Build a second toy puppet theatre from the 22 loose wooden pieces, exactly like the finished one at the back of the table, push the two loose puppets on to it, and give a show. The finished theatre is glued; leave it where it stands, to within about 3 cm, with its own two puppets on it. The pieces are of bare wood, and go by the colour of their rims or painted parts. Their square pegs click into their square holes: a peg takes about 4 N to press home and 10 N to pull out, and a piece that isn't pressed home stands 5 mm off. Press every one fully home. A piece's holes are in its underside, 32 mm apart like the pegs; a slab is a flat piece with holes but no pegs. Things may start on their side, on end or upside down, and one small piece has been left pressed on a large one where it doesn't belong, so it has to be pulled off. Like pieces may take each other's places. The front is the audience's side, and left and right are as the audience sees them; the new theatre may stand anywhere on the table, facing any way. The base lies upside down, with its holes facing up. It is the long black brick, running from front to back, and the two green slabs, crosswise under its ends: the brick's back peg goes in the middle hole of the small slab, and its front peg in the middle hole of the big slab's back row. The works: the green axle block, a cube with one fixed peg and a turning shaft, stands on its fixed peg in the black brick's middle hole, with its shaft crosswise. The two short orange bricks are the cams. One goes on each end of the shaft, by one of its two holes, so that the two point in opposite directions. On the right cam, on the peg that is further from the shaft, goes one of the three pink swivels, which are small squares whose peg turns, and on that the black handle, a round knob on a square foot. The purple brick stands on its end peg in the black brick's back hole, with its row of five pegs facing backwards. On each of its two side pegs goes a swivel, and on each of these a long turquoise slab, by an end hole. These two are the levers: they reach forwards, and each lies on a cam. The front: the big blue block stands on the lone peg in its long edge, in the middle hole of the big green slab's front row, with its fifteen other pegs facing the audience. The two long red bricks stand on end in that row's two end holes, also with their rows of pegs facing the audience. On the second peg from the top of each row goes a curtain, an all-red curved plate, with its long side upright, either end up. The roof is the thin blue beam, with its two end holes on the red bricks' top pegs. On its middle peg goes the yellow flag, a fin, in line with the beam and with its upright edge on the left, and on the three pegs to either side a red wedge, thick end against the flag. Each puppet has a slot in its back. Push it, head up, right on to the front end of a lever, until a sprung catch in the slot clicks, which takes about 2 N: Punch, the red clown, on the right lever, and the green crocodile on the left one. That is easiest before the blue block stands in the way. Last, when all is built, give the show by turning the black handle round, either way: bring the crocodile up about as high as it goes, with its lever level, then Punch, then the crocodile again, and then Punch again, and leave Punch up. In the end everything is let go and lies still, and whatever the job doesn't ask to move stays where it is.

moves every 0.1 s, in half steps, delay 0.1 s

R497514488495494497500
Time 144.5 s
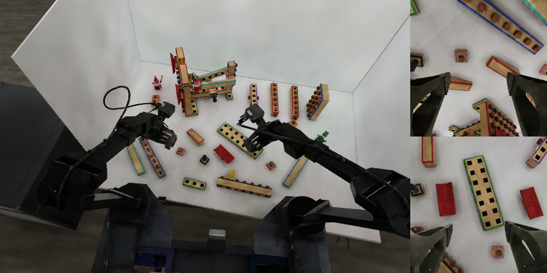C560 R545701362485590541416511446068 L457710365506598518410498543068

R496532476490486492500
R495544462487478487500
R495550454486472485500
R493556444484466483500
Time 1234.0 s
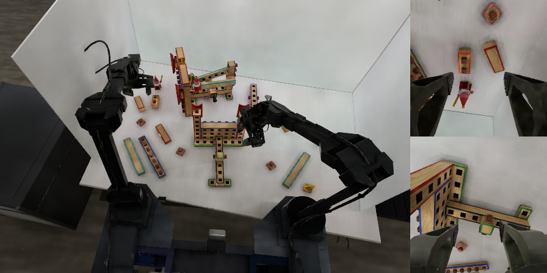C560 R535706366478597505476489596053 L429709423500598521400501495061

R529484510507490496500 L521504536506506501500
R530484507505492497500 L518506535506506501500
R533482509508492498500 L521508536506506501500
R536486506505490497500 L522512534504506501500
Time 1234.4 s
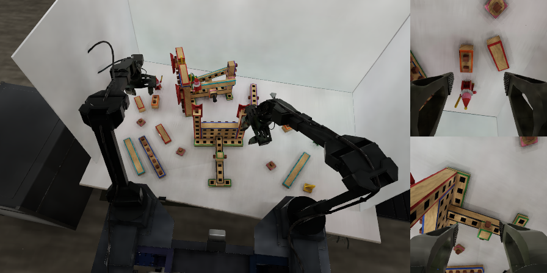C560 R540704367479598507470487595053 L431713427500598521400501496061

R536486504507490496500 L520510534504506501500
R534486504507490496500 L523508536506506501500
R534486506507490496500 L522508534506506501500
R534486504505490497500 L523510536506506501500
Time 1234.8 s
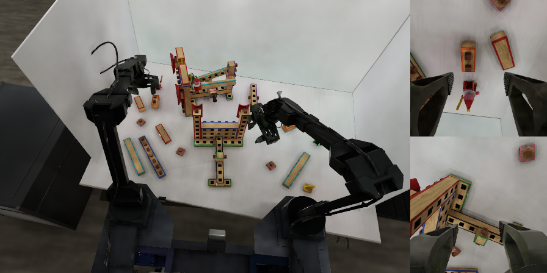C560 R546702367481598509464485592053 L432717431500598521400501498061

R532488505505492497500 L522506532506506501500
R530488503505490497500 L519506530506506501500
R533488502505490497500 L520508532506506501500
R537488500505490495500 L521512530504506499500
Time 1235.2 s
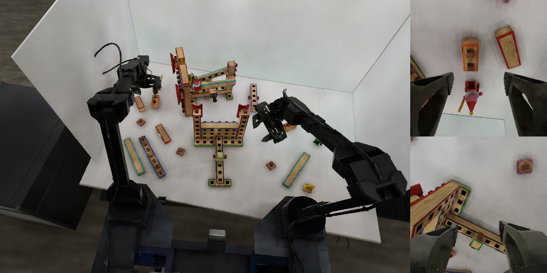C560 R551700368482598510458483589053 L434721434500598522400501499061

R537488500505490495500 L524512531504506499500
R535486502507490494500 L522510534506506501500
R535488500505490495500 L524510533508506500500
R536488498505490495500 L522510532506506501500
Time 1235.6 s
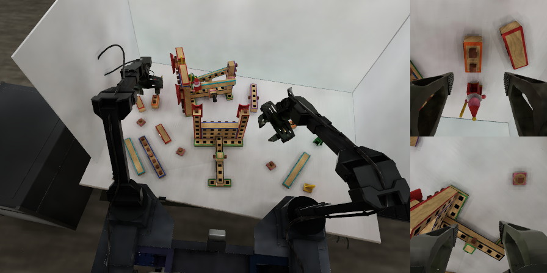C560 R557699367484598511451482585053 L435725438501598522400501501061

R529488501505492497500 L521504528506506501500
R529492499503492497500 L518502523506504501500
R530492497505492495500 L515500521506504501500
R534488496505490495500 L517502521506506501500
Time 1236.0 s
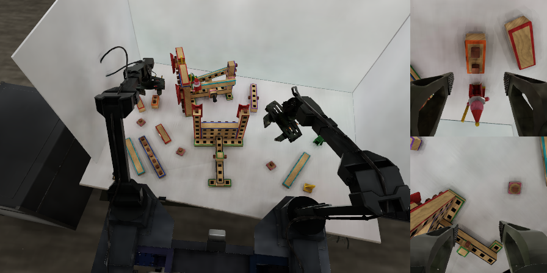C560 R562697367485598513446481582053 L436729440501597522400501502061

R534488496505490495500 L515502521506504501500
R537490493504490493500 L515502521506504499500
R538490495505490495500 L518500523506504499500
R536490496505490495500 L516500525506504501500
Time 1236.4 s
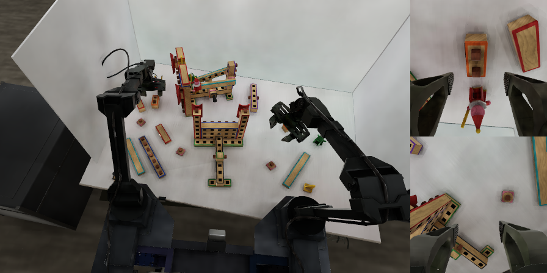C560 R567696365488598514440481578053 L437733441501597523400501502061

R526492498503494495500 L513496520506504501500
R525492494501494496500 L514490517506504501500
R529492493503490495500 L513486513506504501500
R533490492504490493500 L516486515504504501500
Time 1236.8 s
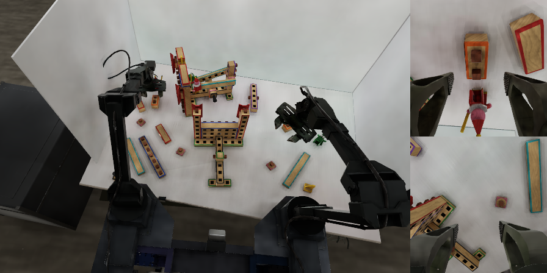C560 R572694364489598514435482574053 L437735442501597523400501502061

R535492492503490493500 L514484515506504501500
R533492490503490493500 L513484513506504499500
R535490490503490493500 L515484511
R535490490503490493500 L513484511
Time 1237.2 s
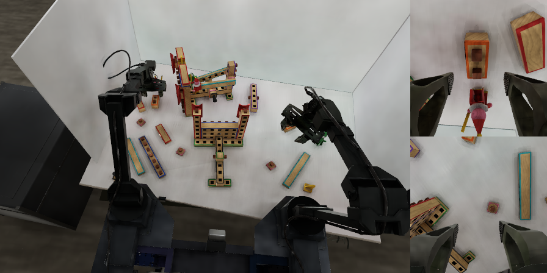C560 R577693362492598515430483569053 L437735442501597523400501502061

R525494494503494495500 L511482512
R523494495503494495500 L511482512
R526492490503490493500 L513482511
R531494484501490494500 L511484510
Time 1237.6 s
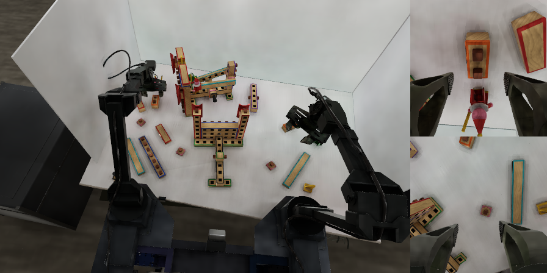C560 R581692360494598516425485565053 L437735442502597523400501503061

R533494484501490494500 L510486508
R534492486501490494500 L509484510
R532492486501490494500 L511484510
R530494487501490494500 L514484509
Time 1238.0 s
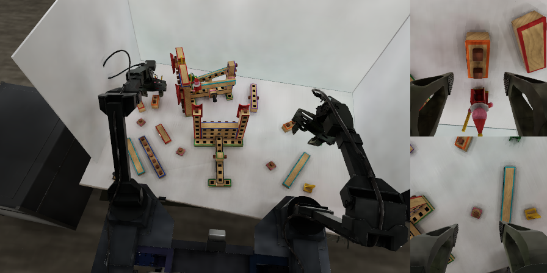C560 R587690357496599516420487559053 L437735442502597523400501503061

R529494485501492494500 L511484510
R529494483500490492500 L510486508
R527492483501490494500 L511484510
R526496481501492494500 L511484512
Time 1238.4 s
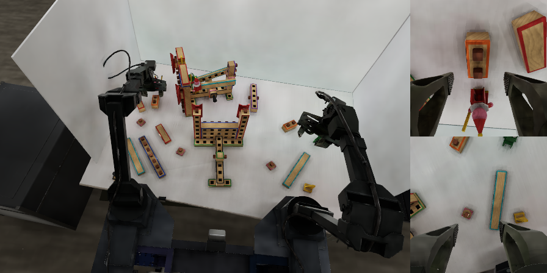C560 R591689354499599517416490553053 L437735442502597523400501503061

R524496486501492494500 L510486508
R522496487501494494500 L510486508
R518498488499494496500 L506486509
R518496490499494496500 L507484511
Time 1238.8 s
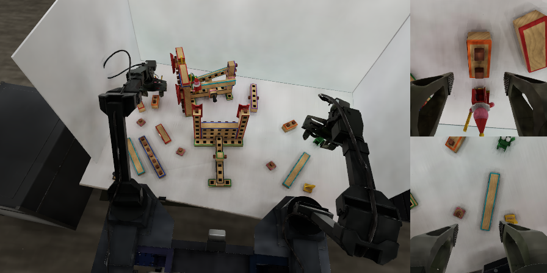C560 R595688351502599517413493548053 L438735442502597523400501503061

R517498492499494496500 L507484511
R515498494 L506486509
R511500495 L508486508
R513500493500498498500 L506486507
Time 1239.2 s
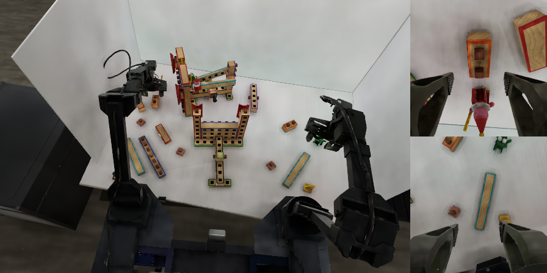C560 R597688350503599517411495546053 L438734443502597523400501503061

R511500493499496496500 L507484511
R511500493 L507484511
R511500493500496498500 L508486508
R511498493 L506486509
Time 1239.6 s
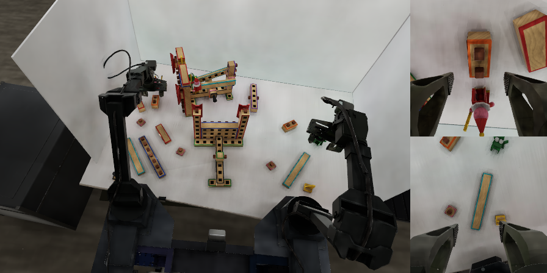C560 R598687348504598517410497543053 L438734443502597523400501503061

R508500492498496499500 L508486508
R509500494 L506486507
R509500494500498498500 L506486509
R511498495499498496500 L504486509
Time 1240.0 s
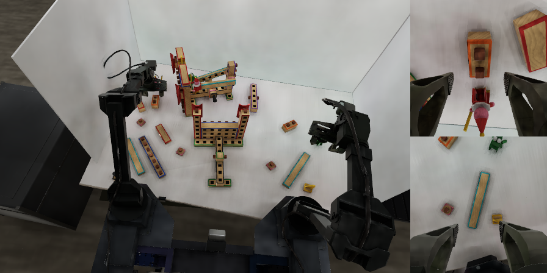C560 R600687347505599516409498541053 L438734443502597523400501503061

R511500495499496496500 L504484509
R511500495 L506486509
R507500496 L506486507
R504502499 L509484510
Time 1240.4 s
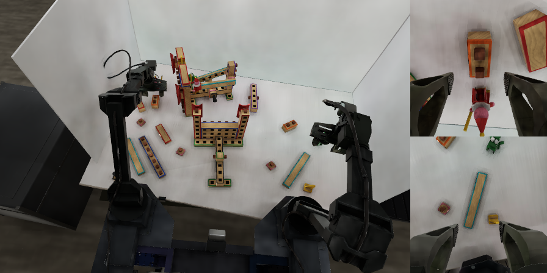C560 R601687346507598516408500539053 L438734443502597523400501503061

L506488507
L506486509
L506486507
L508486508
R502504501 L506486507
L506486509
L506484509
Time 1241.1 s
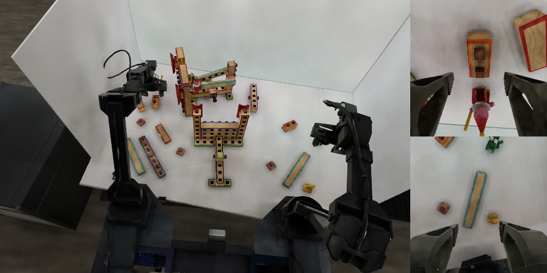C560 R601687345507598516408500539053 L438734443502597524400501503061

L506486507
L504484509
L506486507
L506486509
L506486509
L508484508
L504484509
L508484508
L510486506
L506486509
L506486507
L504486507
L506486509
L504486509
L506484509
L506486507
L505494511
L500502516504498499500
L502504516
L503508514
L502514510
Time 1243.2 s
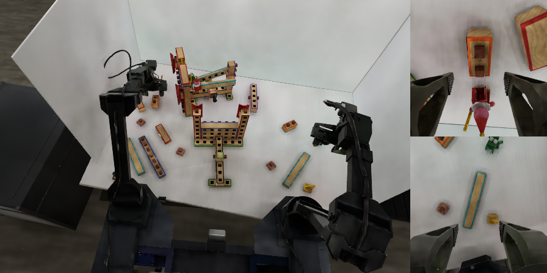C560 R601687345507598516408500540053 L438735444502597524400501503061

L503512512
L503510512
L503510512
L504506509
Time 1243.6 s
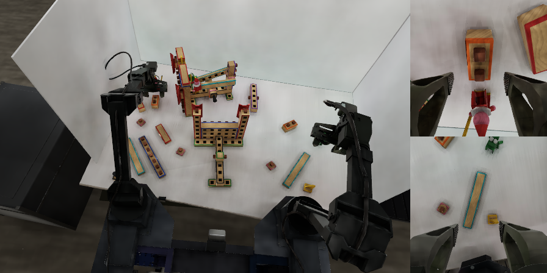C560 R601687345507598516408500540053 L438738445502597524400501503061

L502504510
L503504512
L503506512
L505504511
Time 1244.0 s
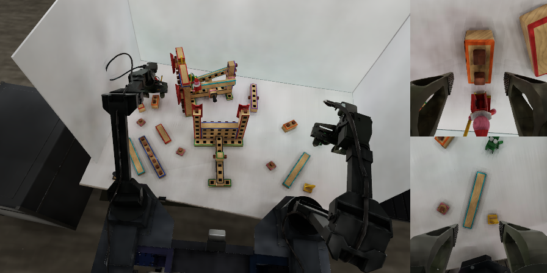C560 R601687345507598516408500540053 L438740445502597524400501503061

L505502511
L505504511
L502504510
L502506510
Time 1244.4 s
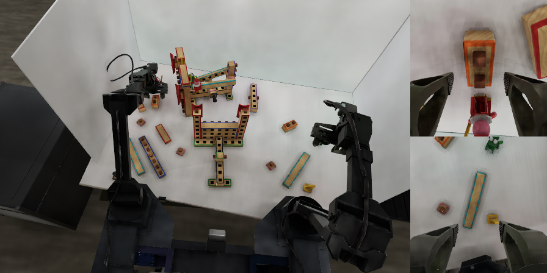C560 R601687346507598516408500540053 L438742446502597524400501503061

L502504510
L502500510
L504502509
L504504509
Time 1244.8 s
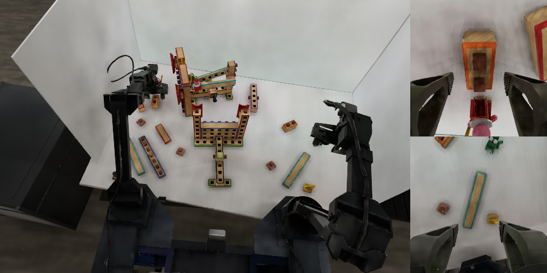C560 R601687346507598516408500540053 L438744446502597524400501503061

L502502510
L504500507
L502494510
L504492509
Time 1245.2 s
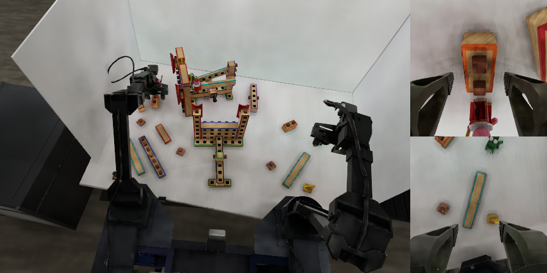C560 R601687346507598516408500540053 L438745447502597524400501503061

L504494507
L504492507
L503496505
L504494507
L504494507
L501496504
L505494505
L504494507
L504492507
L503496505
L503494505
L501494506
L504492507
L506492507
L501494506
L500492508
L503494505
L504490507
L504492507
L501492506
L503494505
L503496505
L501496504
L502500501
L500500502
L501502498
L500508492
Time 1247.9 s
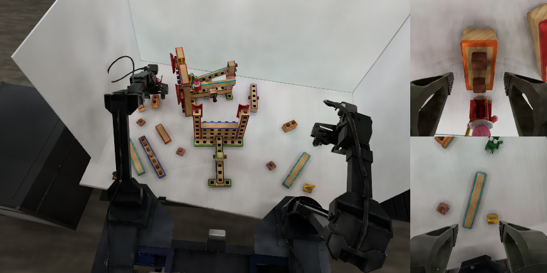C560 R601687346507598516408500540053 L438745447502597525400501503061

L498504492
L499504494
hold
hold
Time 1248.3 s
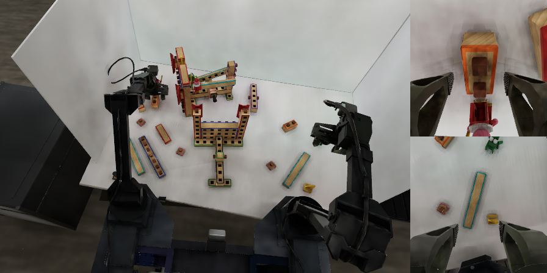C560 R601687346507598516408500540053 L438746447502597525400501503061

hold
hold
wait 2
L501498498500500500460
L498496500500500500460
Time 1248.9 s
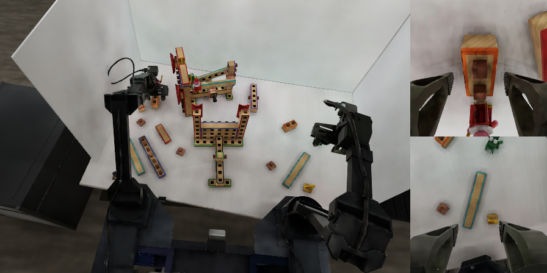C560 R601687346507598516408500540053 L438746446502597525400501503054

L498496500500500500460
L500496502500500500470
L499494502500500500470
L501494504500500500470
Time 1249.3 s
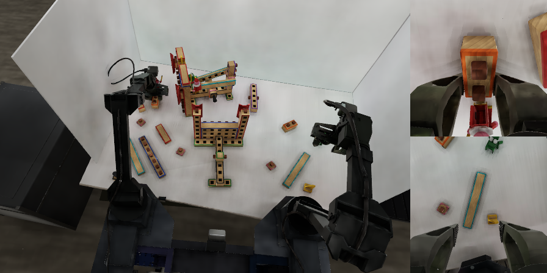C560 R601687346507598516408500540053 L438746446502597525400501503031

L499496502
L499492504
L499494504
L499494504
L501494504
L499494504
L499496504
L499496504
L497496503
L499496504
L499496504
L497494505
L499494506
L499496502
L499494504
L499496504
L499496504
L501494504
L499496504
L500496502
L501494506
L499496504
L499496504
L499496504
L499494504
L502470508
L502450508504500499490
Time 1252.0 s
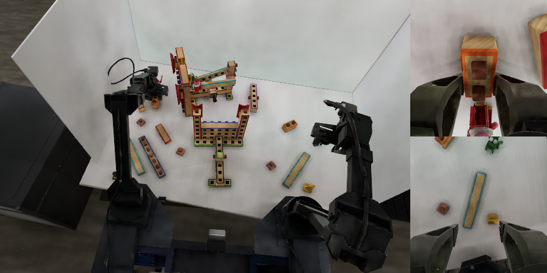C560 R601687346507598516408500540053 L438746446502597524400501503031

L500414516
L499380529508500500490
L500358537508500500490
L497344542510500500490
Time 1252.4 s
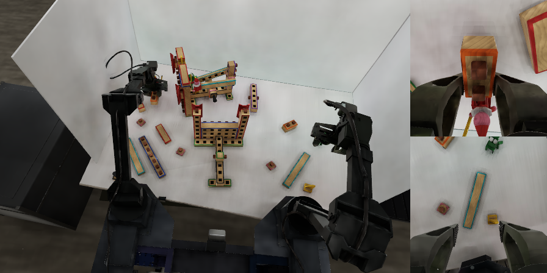C560 R601687346507598516408500540053 L438736446502597523400502503031

L498338535508500500490
L500340527506498501490
L502336518506500501490
L508340508506502501490
